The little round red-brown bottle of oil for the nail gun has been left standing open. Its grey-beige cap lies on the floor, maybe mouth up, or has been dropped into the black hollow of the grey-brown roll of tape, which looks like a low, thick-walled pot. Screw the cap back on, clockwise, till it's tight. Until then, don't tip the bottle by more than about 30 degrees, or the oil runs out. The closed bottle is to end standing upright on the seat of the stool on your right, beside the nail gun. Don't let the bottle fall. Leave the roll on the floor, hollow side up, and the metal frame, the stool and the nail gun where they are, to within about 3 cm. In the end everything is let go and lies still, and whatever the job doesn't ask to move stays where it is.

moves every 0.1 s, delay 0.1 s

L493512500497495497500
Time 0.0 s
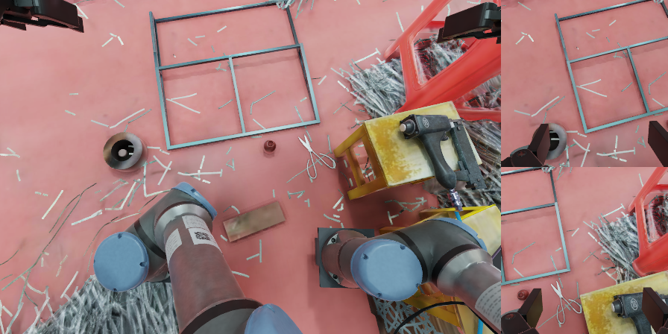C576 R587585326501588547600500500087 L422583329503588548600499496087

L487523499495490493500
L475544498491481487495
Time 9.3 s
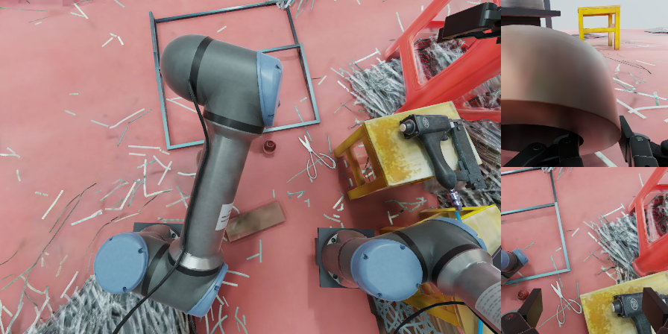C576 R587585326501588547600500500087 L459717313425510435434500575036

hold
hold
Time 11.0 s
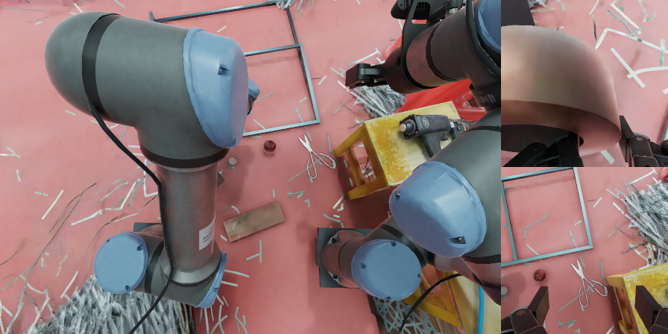C576 R560616323500594535600500500077 L453714310447570453434500575036

R456549494493500500493 L477482509522502474490
R457550494493500500500 L473483511522502474490
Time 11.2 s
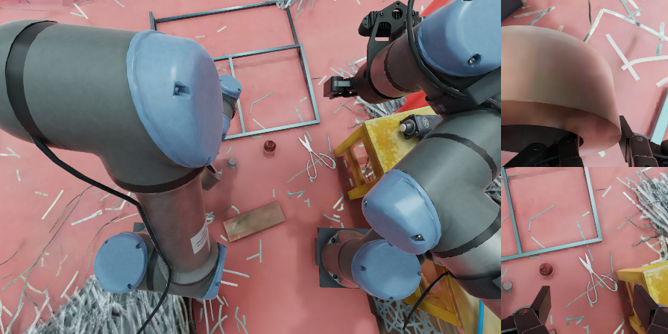C576 R552625321500595532600500500074 L450711311460584464435501576036

R457550493493499500493 L466487516522503474490
R457550493494499500500 L462489519521504473490
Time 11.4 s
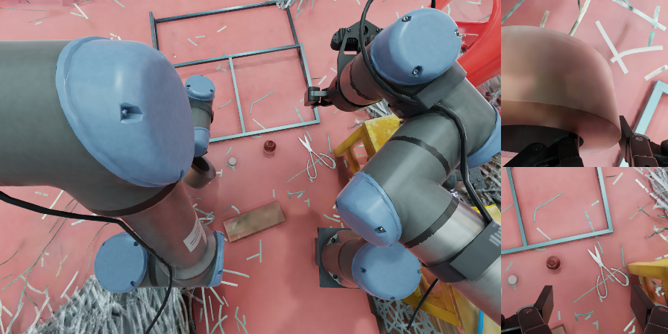C576 R544634320500596527600500500070 L445708313474594477436501577036

R457550493494499500494 L454493524520505473490
R457550494494500500500 L449494526520506473490
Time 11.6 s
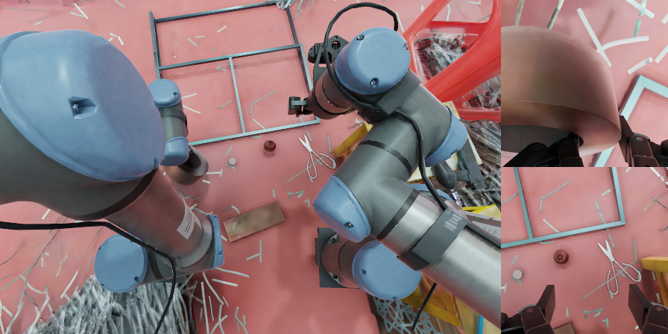C576 R536643319500597524600500501067 L437707317491599491438502579036

R457550494494500500494 L444497527519506474490
R457550494494500500500 L443498525519507475490
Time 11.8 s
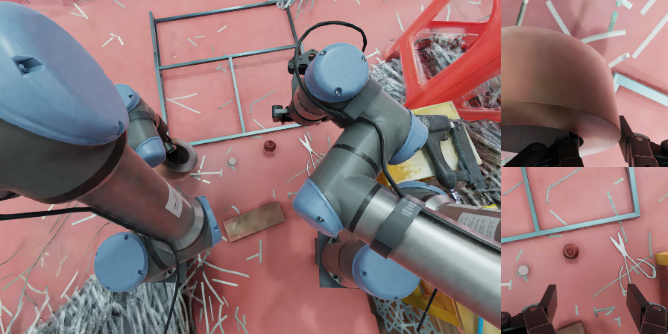C576 R528652318500598520600500501064 L428706322508600503442502581036

R457550493494500500495 L441501522516508477490
R458550493494500500500 L439503518515508478490
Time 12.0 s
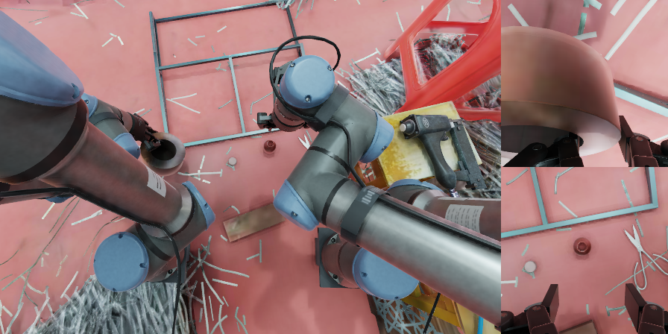C576 R520661317500599516600500501061 L417706326525596514446502584036

R457550493493500500494 L437506514512509480490
R457550493493499500500 L436508511511509481490
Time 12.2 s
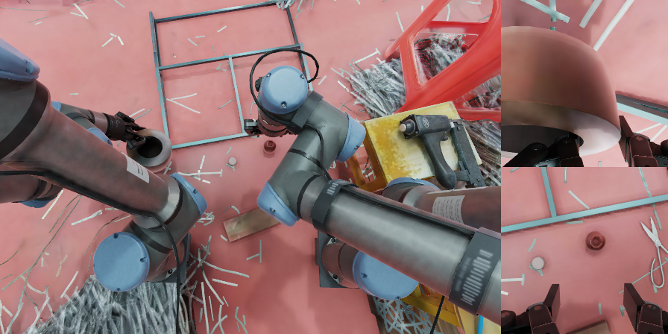C576 R512671316500599512600500501059 L406707329539590520451502587036

R456549494494499500493 L440511508509510483490
R457549494494500500500 L442513506508509484490
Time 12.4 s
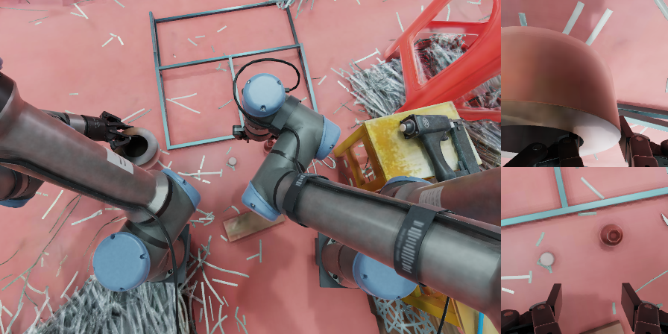C576 R504680315500600508600500502055 L394708331550583523456501590036

R459549494495500500495 L460520504505507490490
R462549494495500500500 L476526503503504494490
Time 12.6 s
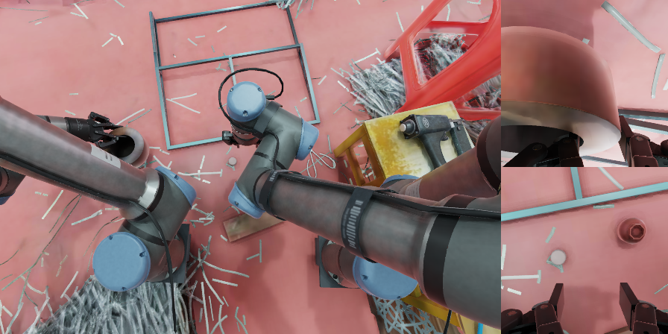C576 R496689313500600504600500502052 L384711332560577524462501592036

R469550494497500500500 L493528501
R474550496497500500500 L496526500
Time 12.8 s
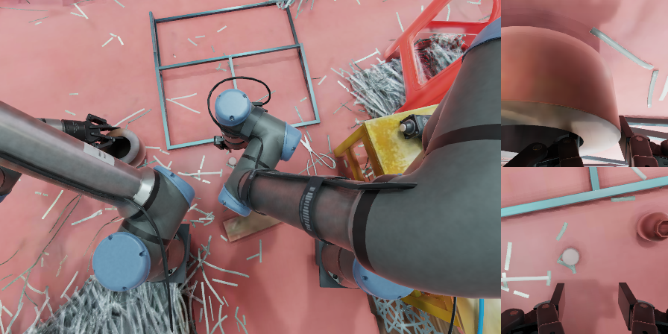C576 R490698312500600501600500502050 L380716332563574524464501593036

R481546496 L500519500
R484541497 L499513501
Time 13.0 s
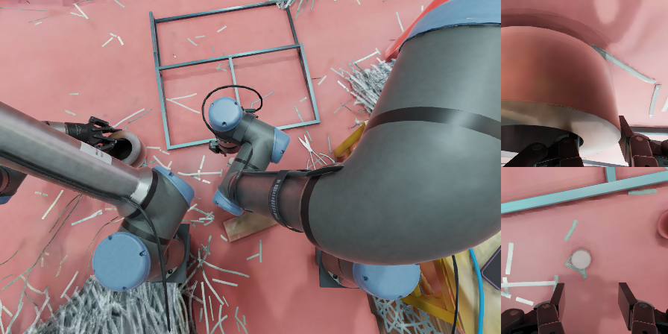C576 R485707312500600500600500502050 L380721332563574524464501593036

R490528498 L499507501
R493519499 L500506501
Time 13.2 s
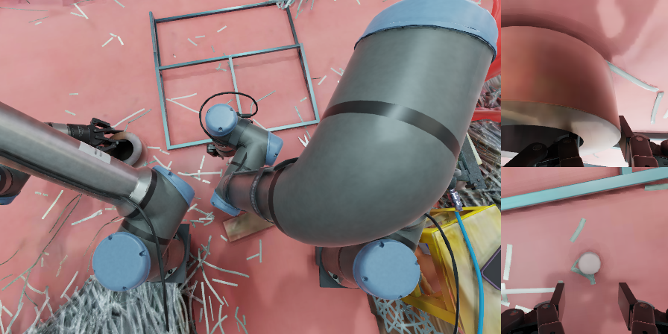C576 R483714311500600499600500502050 L380723332563574524464501593036

R497508500 L500503500
R498504499
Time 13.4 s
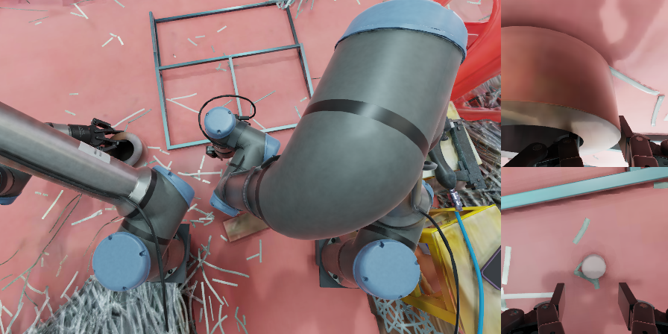C576 R482717311500600499600500502050 L380724332563574524464501593036

hold
hold
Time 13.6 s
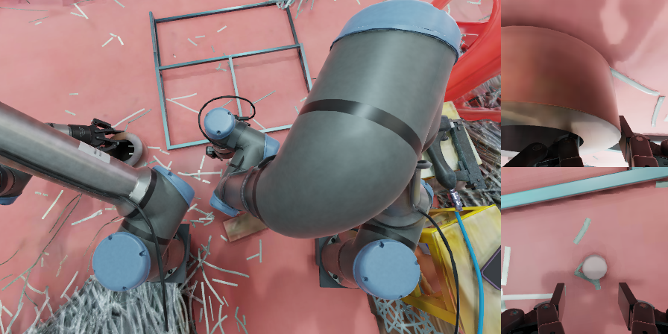C576 R482717311500600499600500502050 L380724332563574524464501593036

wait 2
R501509501 L500500500500500500522
R503519502 L500500500500500500522
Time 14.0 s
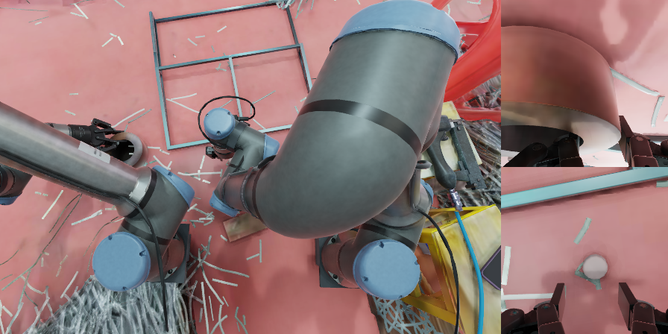C576 R482718311500600499600500502050 L380724332563574524464501593036

R505529503 L500500500500500500522
R505532504 L499499500500500500517
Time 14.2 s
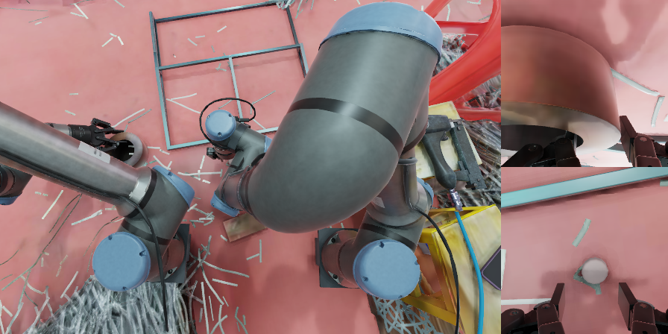C576 R482722311500600499600500502050 L380724332563574524464501593047

R504528503 L494492498
R502522502 L489485496
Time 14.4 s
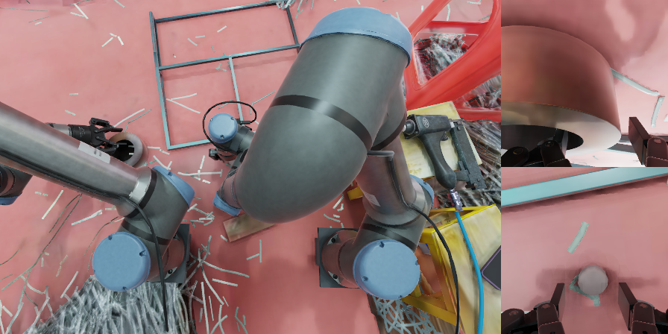C576 R483727312500600499600500502050 L380723332563574524464501593058

R501513501 L481475494
R500509500 L478470493
